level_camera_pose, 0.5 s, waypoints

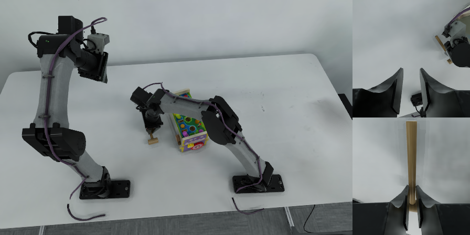R -135 855 428, -29 95 12, 92 24 32, 11. L -289 592 516, 17 86 49, 95 -1 -32, 29. Camera 898, -2 86 50, 100 2 0
R466714357471595512592524532011 L428648379517586549595499468029

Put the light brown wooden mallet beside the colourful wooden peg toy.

R466720356474596511592521533032 L428648379517586549595499469030
